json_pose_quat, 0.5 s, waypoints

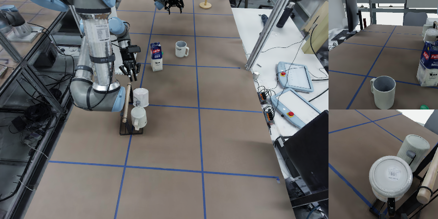R 188 -333 159, 26 -69 -68, -76 -58 29, 25. L 419 316 231, 21 -86 -47, -97 -24 0, 88. Camera 413 -1071 916, -3 57 -82, 100 6 0
{"right": {"position": [0.188, -0.333, 0.159], "rotation": [0.291, 0.844, -0.357, 0.275], "gripper": 0.025}, "left": {"position": [0.419, 0.316, 0.231], "rotation": [0.317, 0.674, -0.529, 0.406], "gripper": 0.088}}

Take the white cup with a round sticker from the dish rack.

{"right": {"position": [0.201, -0.373, 0.119], "rotation": [0.289, 0.844, -0.357, 0.276], "gripper": 0.026}, "left": {"gripper": 0.087}}
